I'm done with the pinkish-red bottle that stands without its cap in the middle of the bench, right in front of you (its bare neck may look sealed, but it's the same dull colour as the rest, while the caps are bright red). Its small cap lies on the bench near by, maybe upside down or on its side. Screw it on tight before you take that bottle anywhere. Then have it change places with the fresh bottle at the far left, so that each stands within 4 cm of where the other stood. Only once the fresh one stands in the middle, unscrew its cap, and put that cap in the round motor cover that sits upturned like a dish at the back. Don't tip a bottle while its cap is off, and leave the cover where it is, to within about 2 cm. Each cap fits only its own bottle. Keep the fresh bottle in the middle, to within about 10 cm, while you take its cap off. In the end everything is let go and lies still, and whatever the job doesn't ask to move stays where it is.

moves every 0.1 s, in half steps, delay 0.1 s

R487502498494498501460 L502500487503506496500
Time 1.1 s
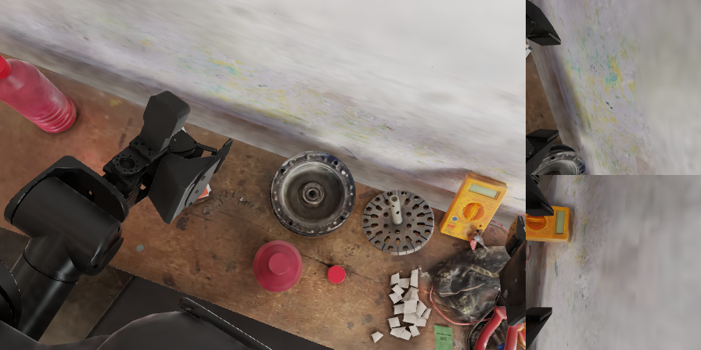C578 R614705273519557580597501476105e557666159 L478709315546560565580503440105e406662209

R476504495489496504460 L504500475503510494500
R447506491478492505460 L505506442504524486500e424454487
R423510486465490508472 L510502419508536477500e404436487
R393510484456486511486 L505510390510546474500
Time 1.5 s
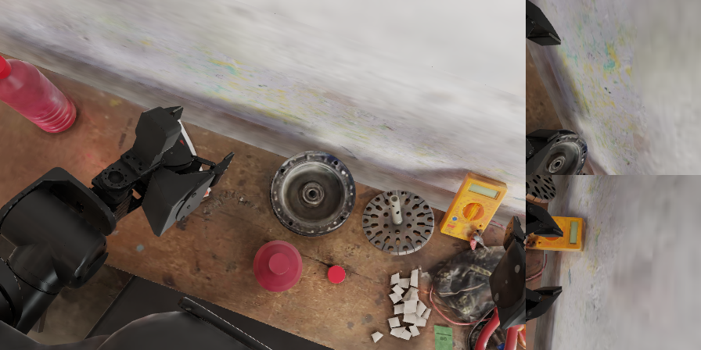C578 R605709269513572568598503479057e560665162 L481707306564550559568498427105e397656207

R378510483450486514494 L508512372512552468500
R378506486453492515500 L508516363510556469500
R428500502477496508500 L501516419505532484500
R424510478465502511500e581466542 L502512421505530481500
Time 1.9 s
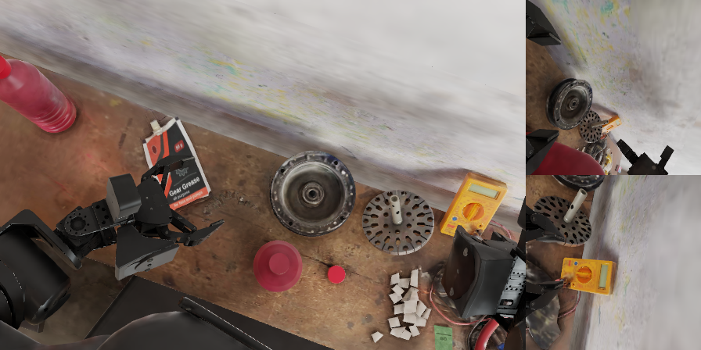C578 R585712267503588548598506483052e566665169 L483708283588531535539493408105e387648206

R402518468456512515500e543486556 L514500394512546468500
R377524461449520519500e519498558 L511512380511550471500
R367526455448536522500e498506538 L509510406510540476500
R361528452446552523500e480512518 L508508424507532480500
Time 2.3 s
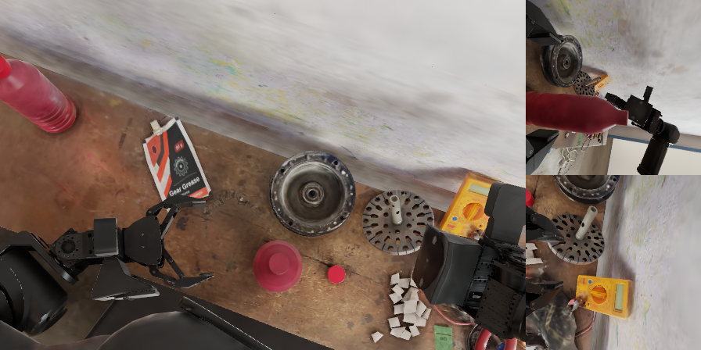C578 R572715265501594535597509475052e569664173 L486706261600508505506497400105e388651210

R363538439449570524500e459518488 L505504451504522486500
R369550429451582523500e462514464 L504504470502512492500
R378556429461580520500e471506452 L502502487503506496500
R394548442473576513500
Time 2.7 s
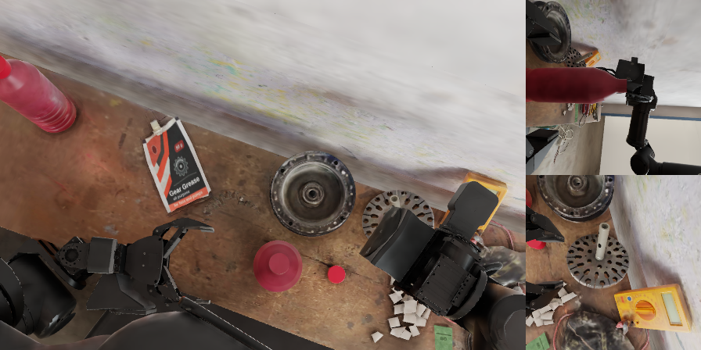C578 R553721258500599513573509432052e566665171 L487707253600501494494500400105e390654213

R410538458482568508500
R420534467486562503500
R438526475489546501500
R451518482492536502500
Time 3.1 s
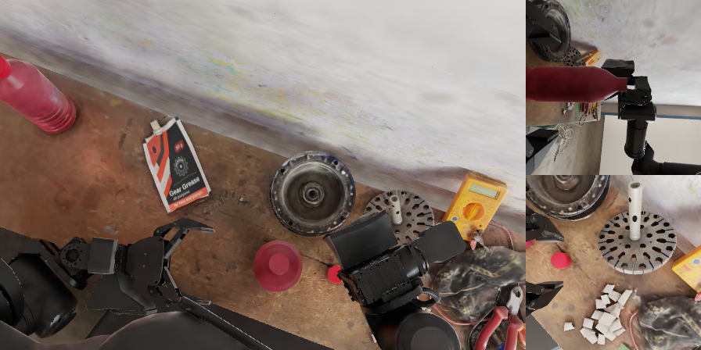C578 R539728252500600502535502406052e566664169 L487707253600501494494500400105e390654214

R468510488496522500500
R481506495497512499500
R492502498
hold
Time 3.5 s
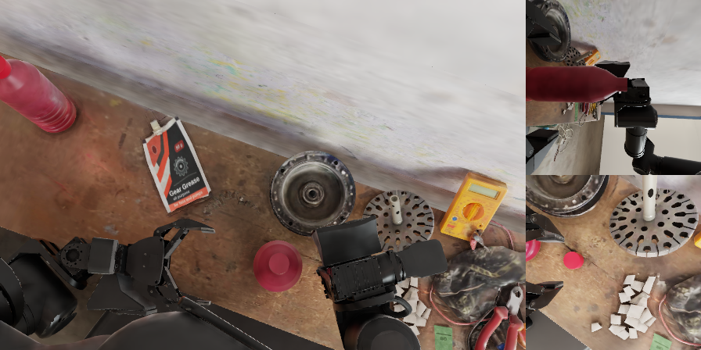C578 R534730251500600500523500403052e569664172 L487707253600501494494500400105e390655214

hold
hold
R500510500 L510502501
R501520502 L519504501
R500542504 L545506502
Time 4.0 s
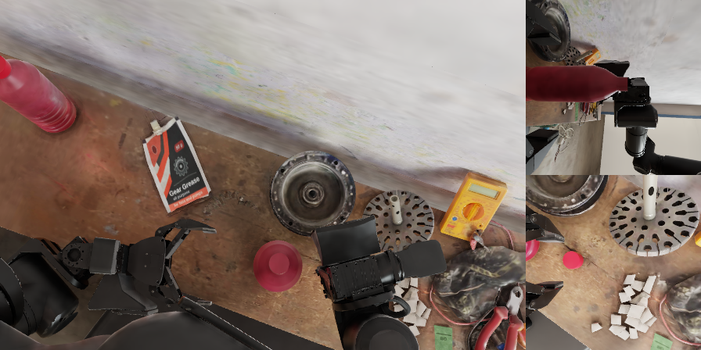C578 R535731251500600500523500403052e569664173 L489707253600501494494500400105e392656214

R500556504 L564510503
R500556500e503500517 L574506502
R500550500e505500518 L574504502
R503536501 L568500499
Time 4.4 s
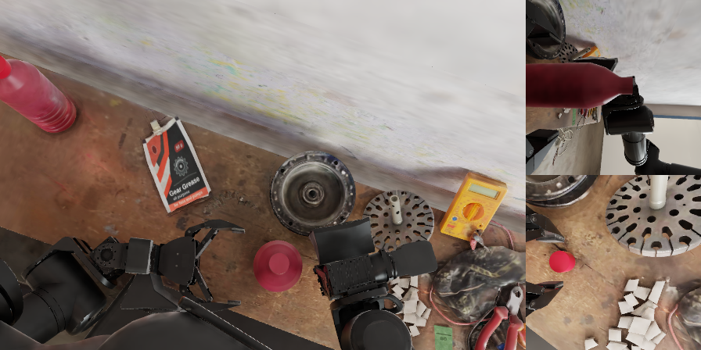C578 R535742251500600500523500403052e568665174 L502709253600501494494500400105e398660214

R500526500 L561498498
R498512501 L543498499e511512519
R498504501 L528498501e499506523
L511500499
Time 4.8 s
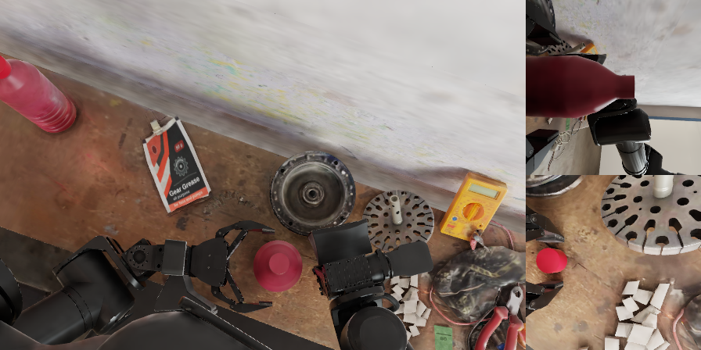C578 R535745251500600500523500403052e568665176 L512709253600501494494500400105e402663215

Re508496507 L503500498
Re508496507
hold
hold
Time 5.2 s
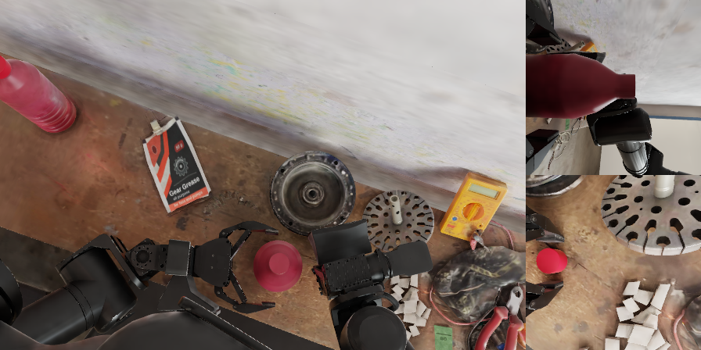C578 R535745251500600500523500403052e568665176 L512709253600501494494500400105e402663216

hold
hold
R500498500500500500460 L499500503500500500460
R500496500500500500460 L496500505500500500460
R500496500500500500461 L493500504500500500460
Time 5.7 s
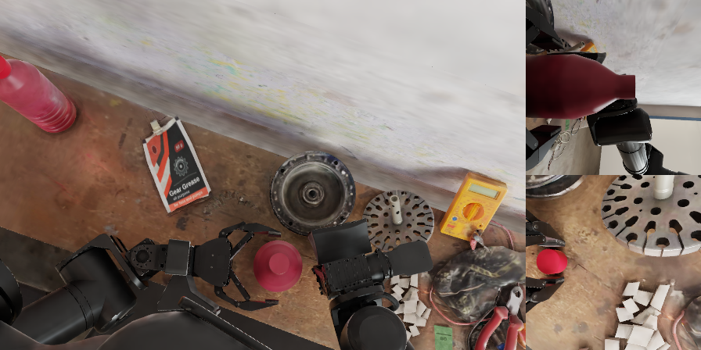C578 R535745251500600500523500403031e569664176 L512709253600500494494500400077e402663217

R500498500500500500470 L493500504500500500460
R500500500500500500471 L497500502500500500460e491498512
R499500498500500500471e510496506 L497500504500500500460e492498511
R502488499e515492506 L499500503500500500460
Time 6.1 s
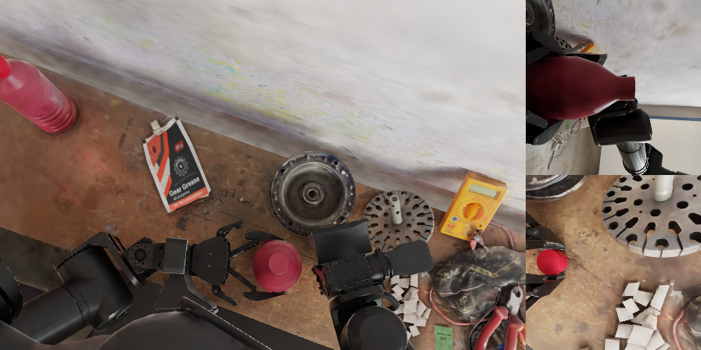C578 R535745251500600500523500403031e569664177 L511709253600500494494500400070e401663218

R504476503 L499500503500498500460
R506448503500496500490
R510426501500494500490
R515400510503474501490
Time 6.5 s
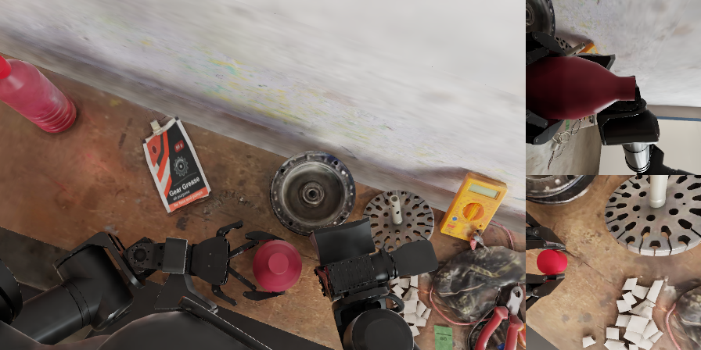C578 R536736251500600499525499403031e575661178 L511709253600500494494500400070e400663218

R514388513503456501490 Le495500512
R520380519503444498490 Le493500513
R518380520503436498490e603402566
R521382521505430497490
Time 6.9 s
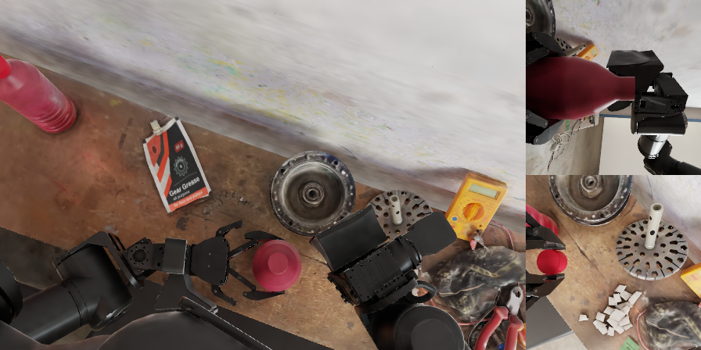C578 R537713251498600498560500420031e588649183 L511709254600500495495500400070e400663219

R519384522507430496490
R511394519505434497490e554404564
R503404517504434495490e540410567
R491418517504432495490
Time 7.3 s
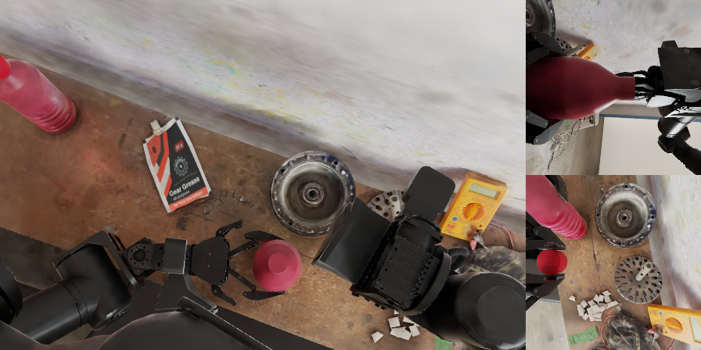C578 R537693253498600498591501459031e600632196 L511709254600500494494500400070e400663219

R479428516505432497490
R467444514503432498490
R458454512503432498490e484448587
R448464509503434498490e472450594
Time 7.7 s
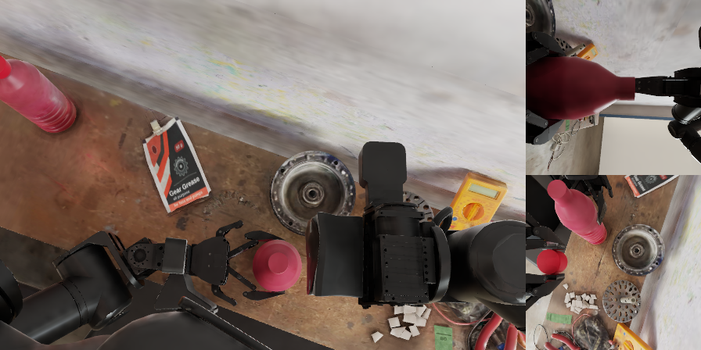C578 R530681254498600499600502508031e599621211 L511709254600500494494500400070e400663219

R442472507503434496490
R436478504501432497490
R433478503502432499490
R436480504502436499490e435440589
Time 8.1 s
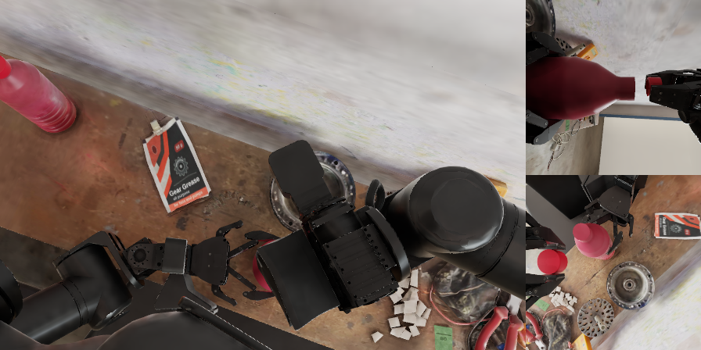C578 R517676254500600500584501554031e590613229 L511709254600500494494500400070e400663219

R440482504502440499490e433430581
R460484511504452495490
R465486508503462496490
R475492505502476499490e464464529
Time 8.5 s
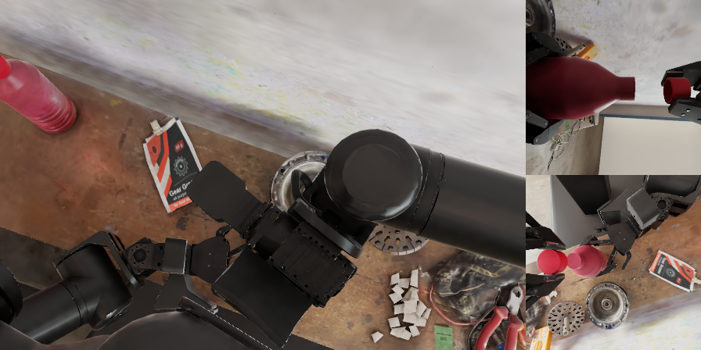C578 R507673254500600499559501581031e580605242 L511709254600500494494500400070e400663219

R482494505501486502490e478462519
R498496508503492498490
R500498504
hold
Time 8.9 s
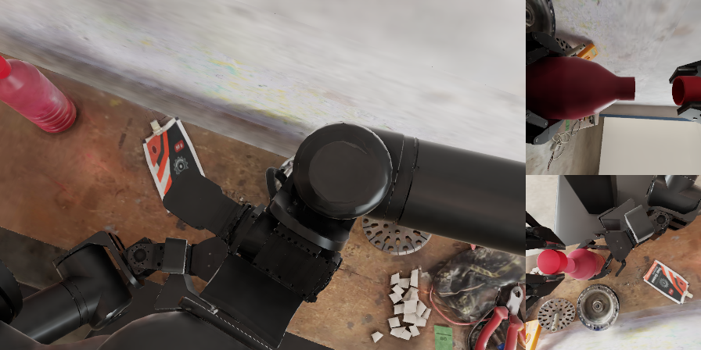C578 R504672254500600500554500584031e576601245 L511709254600500494494500400070e400663219

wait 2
R500506500
R500512500
R499516498
R499512498
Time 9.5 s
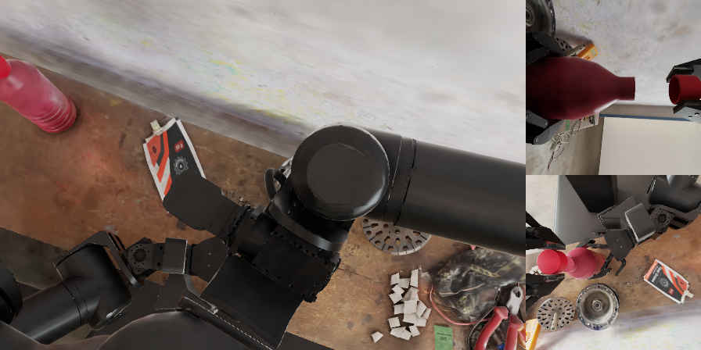C578 R504673254500600500553500585031e575602245 L511709254600500494494500400070e400663219

R499512498e498498501
R498514501e498498501
R500514500
R499514498
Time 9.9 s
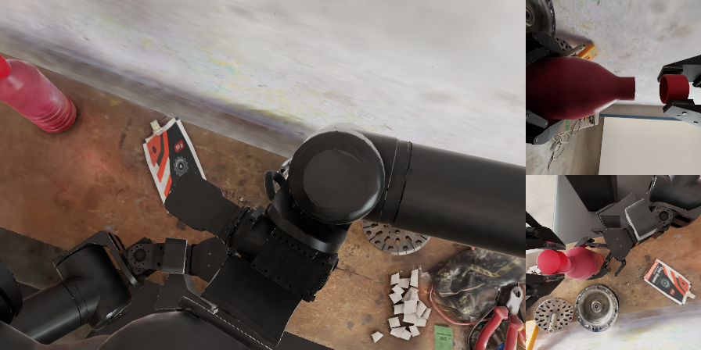C578 R504676254500600500553500585031e575603245 L511709254600500494494500400070e400663219

R499516498
R499516498
R498516497
R498512497
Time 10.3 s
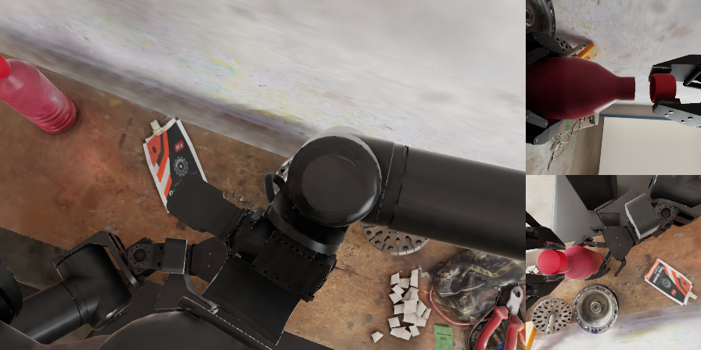C578 R504679254500600501553499585031e575605245 L511709254600500494494500400070e400663219

R499514498
R497514499
R498516497e497502502
R499512498e498498501
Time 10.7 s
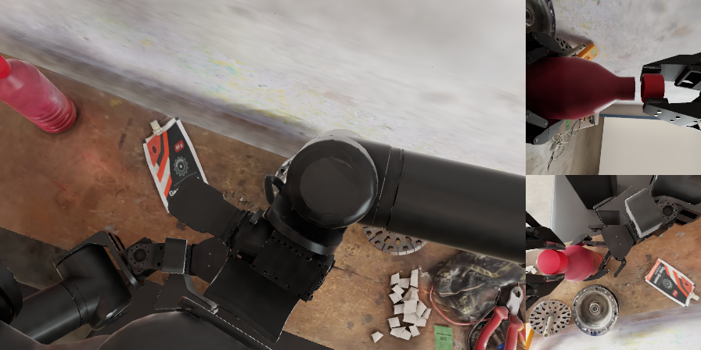C578 R504682254500600500554500584031e575607245 L511709254600500494494500400070e400663219

R500510500
R499516498
R500500500
R500500500
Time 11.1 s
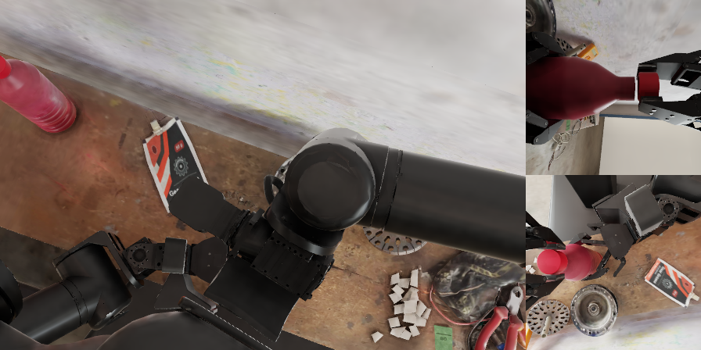C578 R504682255500600501553500585031e575606245 L511709254600500494494500400070e400663219

hold
hold
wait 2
R505500497
R510498494
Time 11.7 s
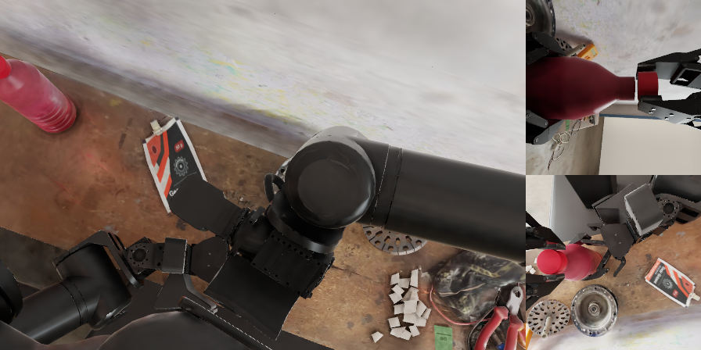C578 R505682255500600500553500585031e575606245 L511709254600500494494500400070e400663219

R513496495
R507502496
R502508499
R501512497
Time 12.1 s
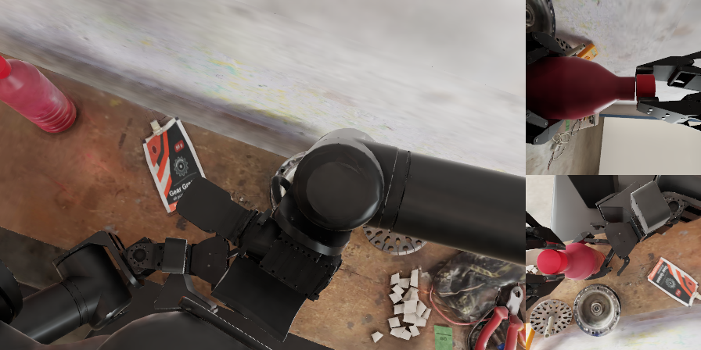C578 R506683255500600500553500585031e576607244 L511709254600500494494500400070e400663219

R501512497
R499514498e498498501
R498510501e499494503
hold
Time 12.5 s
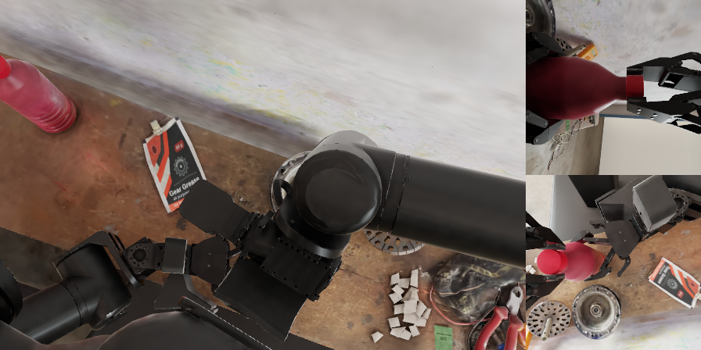C578 R507685254500600500553500585031e576608244 L511709254600501494494500400070e400663219

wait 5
R499500498
hold
hold
hold
R500502500500512500490
R500502500500522500490
R499502498500536500490
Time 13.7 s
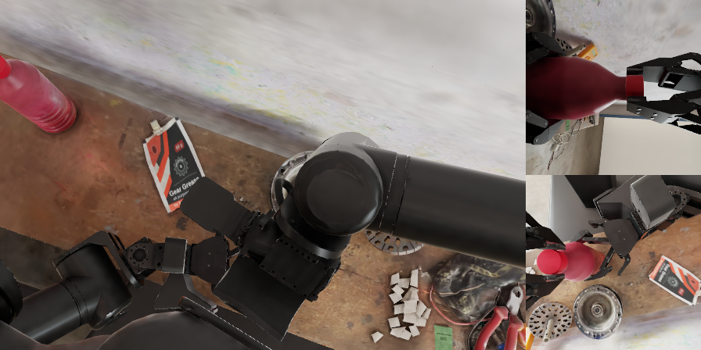C578 R506685254500600500560500580031e578607243 L511709254600501495495500400070e400663219

R499502498500548500490
R499500498500550500490
R501500497500550500490
R501502497500550500490
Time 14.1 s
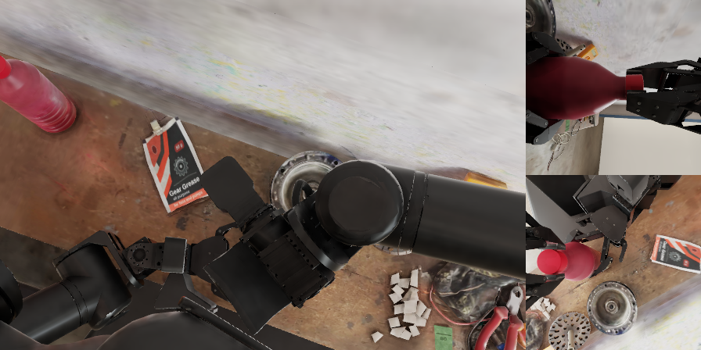C578 R506685255501600500584499554031e582607239 L511709254600500495495500400070e400663219

R501504497500550500490
R501504497500550500490e519496485
R500502496499550503490e516488488
R501500497500548500490
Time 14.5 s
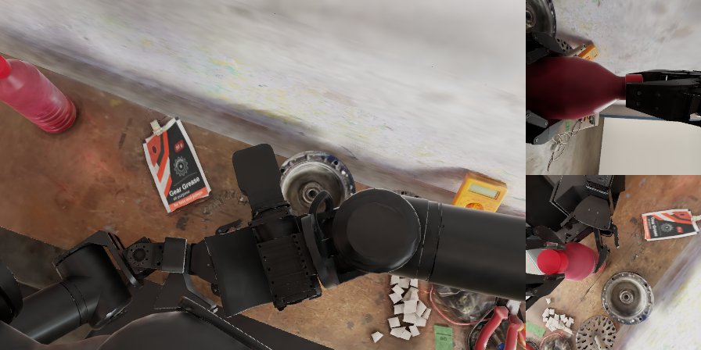C578 R506686255500600500598500520031e586609235 L511709254600501495495500400070e400663219

R501498497500550500490
R500500496498550501490
R500500496498550501490e505496497
R498500497500550500490e499488503
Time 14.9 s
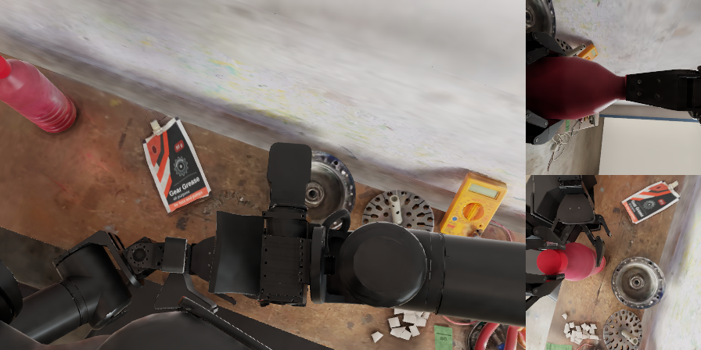C578 R507686255500600500598500482031e588611233 L511709254600501495495500400070e400663219

R501500497500548500490
R500500496500548500490
R498502497500548500490
R496502497501548502490e483506514
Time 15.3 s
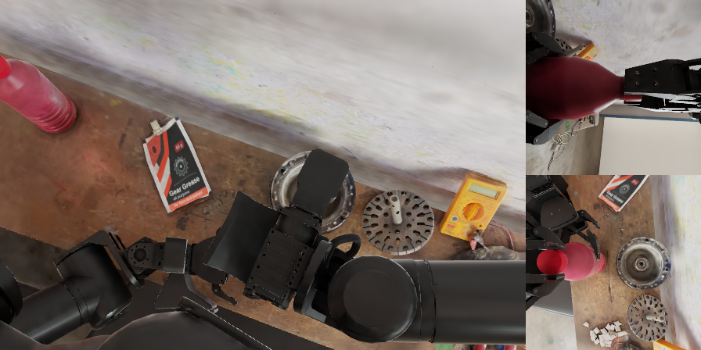C578 R507686254501600500586499449031e587613234 L511709254600501495495500400070e400663219

R497504499501550502490e478502519
R499504498500548500490
R498506497500548500490
R498506497500548500490
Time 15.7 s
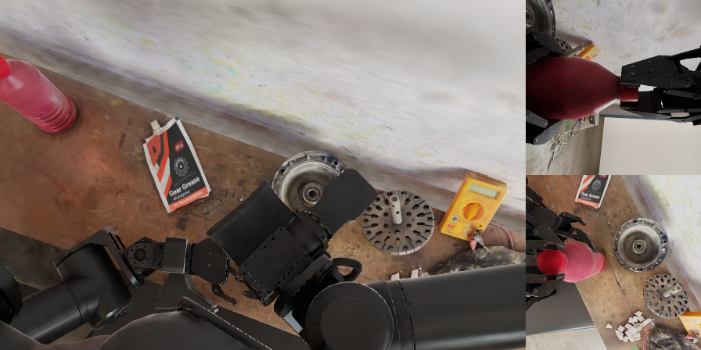C578 R507687255501600500562500421031e582617237 L511709254600500495495500400070e400663219

R498506497498550501490
R498506497498528501490
R498504497498508501490e494498506
R501500497e497494504
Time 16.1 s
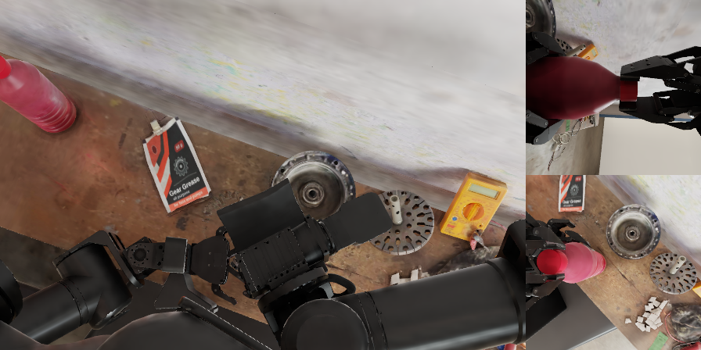C578 R506687255500600501543501410031e578621239 L511709254600501495495500400070e400663219

R501494497
R500500500
R500500500
hold
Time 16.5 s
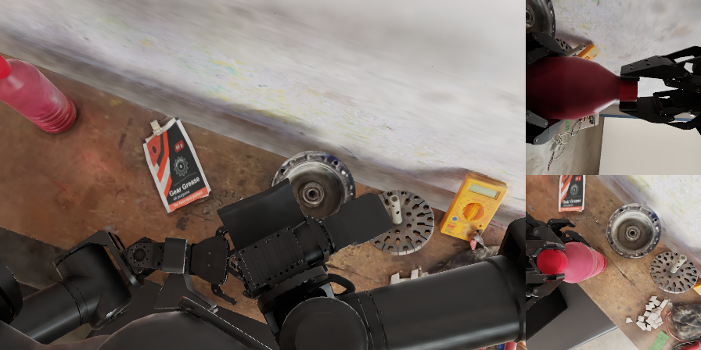C578 R507687255500600500543500410031e578620239 L511709254600500494494500400070e400663219

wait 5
R500500500500500500515
R500500500500500500515
R500500500500500500512
hold
hold
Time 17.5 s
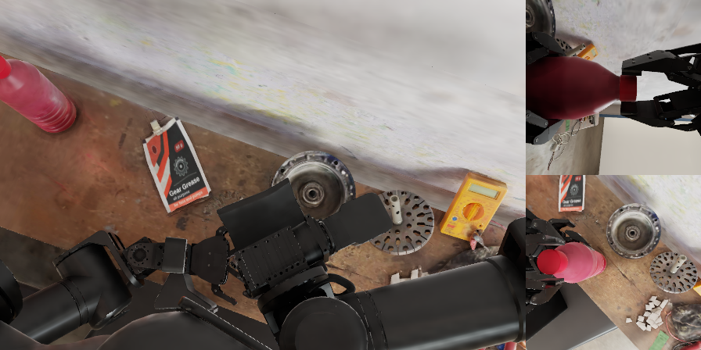C578 R507687255500600500543500410044e578620239 L511709254600500494494500400070e400663219

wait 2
R500500500500490500500
R500500500500478500500
R504498500500454500500
R505498502500434500500
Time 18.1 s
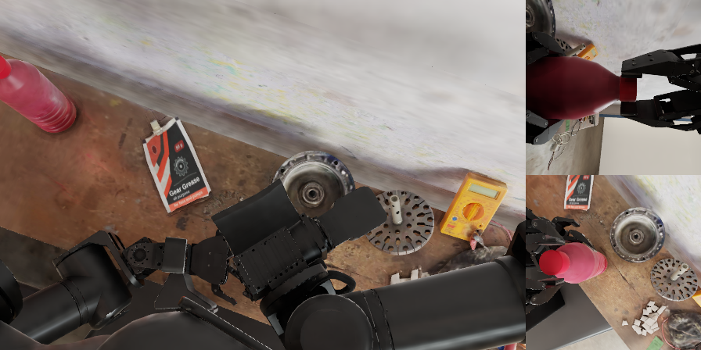C578 R505687254499600500560500420044e581616238 L511709254600500494494500400070e400663219

R509498504502420499500
R508498507501412497500
R511498508501410497500
R511498512503410498500
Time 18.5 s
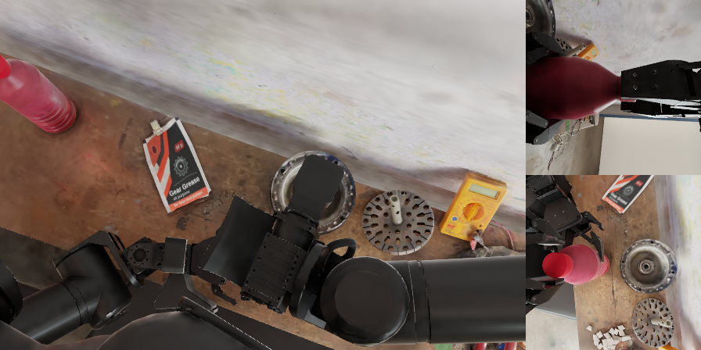C578 R505687253498600499596501473044e586606236 L511709254600500494494500400070e400663219

R513498511503422498500
R510498510503432496500
R506498510503454496500e488490511
R505500509502474499500e494506506
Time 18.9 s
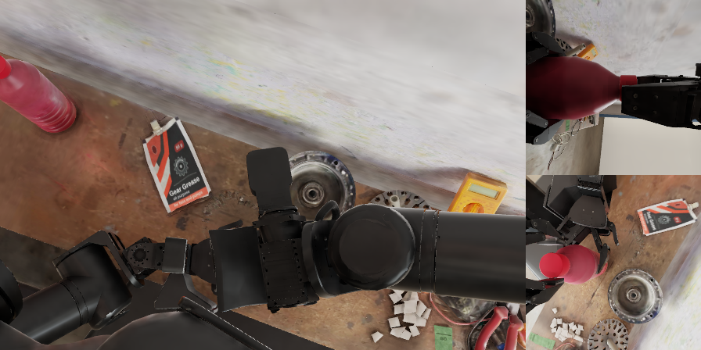C578 R506687254500600500598500522044e584598239 L511709254600500494494500400070e400663219

R500500504501488502500
hold
hold
hold
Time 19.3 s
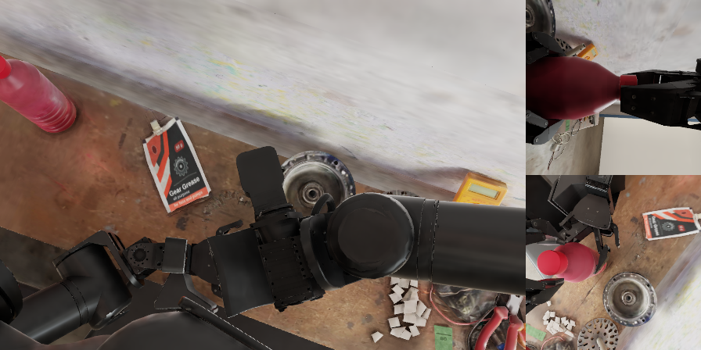C578 R506687254500600500596500527044e584599239 L511709254600500494494500400070e400663219

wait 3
R498500501500500500460
R500500500500500500460
R500500500500500500469
R499500498500500500471
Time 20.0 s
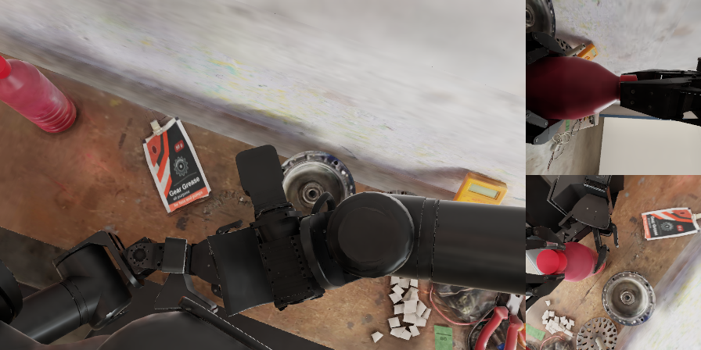C578 R506687255500600500596500527031e584599239 L511709254600500494494500400070e400663219

R499500498500500500471
R499500498500500500471
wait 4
R499500498500512500490
R500500500500522500490
R499500498498536501490
R499500498498546501490
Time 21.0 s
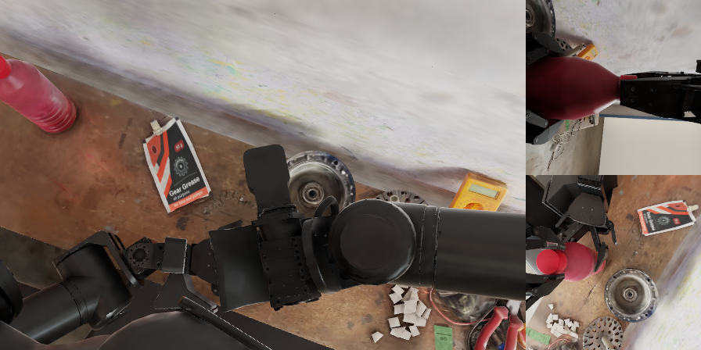C578 R507687255500600500599500512031e585601238 L511709254600500494494500400070e400663219

R499500498500550500490
R499500498500550500490
R496500497499550503490
R496500497499550503490
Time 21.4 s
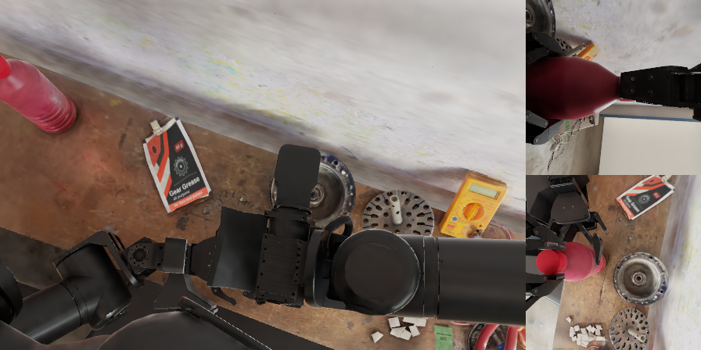C578 R507687255500600500597500475031e587607235 L511709254600500495495500400070e400663219

R498500497498550501490
R496500497500550500490
R496500497500548500490e484520509
R500500500500500500490
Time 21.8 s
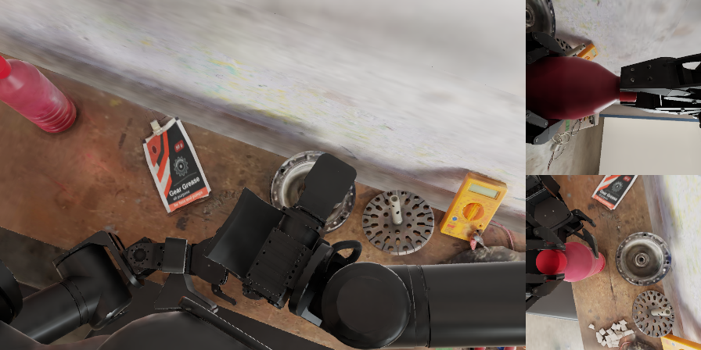C578 R507687255500600500581500441031e586612235 L511709254600500494494500400070e400663219

R500500500500500500490
R503500501500512500490
R500500500500506500490
hold
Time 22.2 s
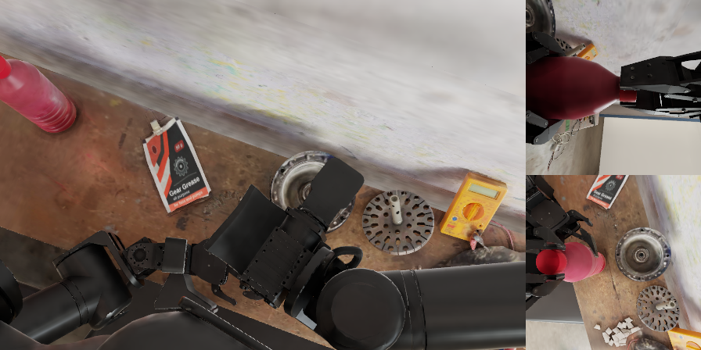C578 R507687255500600500581500441031e586612235 L511709254600500494494500400070e400663219

hold
L500500500500500500536
L500500500500500500536
L500500500500500500531
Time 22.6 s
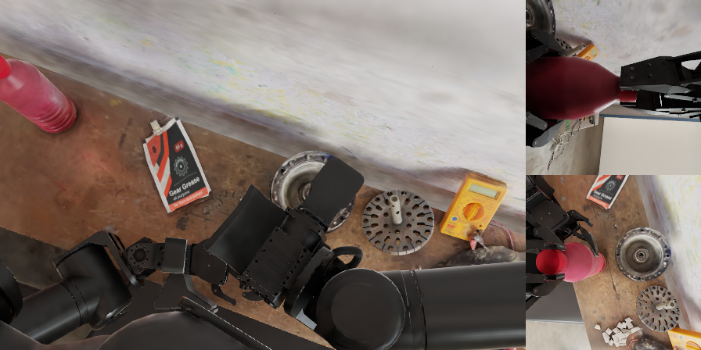C578 R507687255500600500581500441031e586612235 L511709254600500494494500400092e400663219

L500500500500500500513
hold
hold
hold
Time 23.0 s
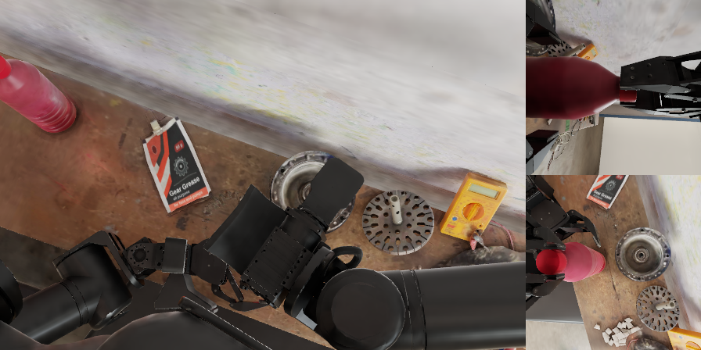C578 R507687255500600500581500441031e586612235 L511709254600500494494500400105e399662219

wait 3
L488500500
L478500501
R500496500 L445500503
R500490500 L421500505
R500478500e500478504 L394504516501494502500
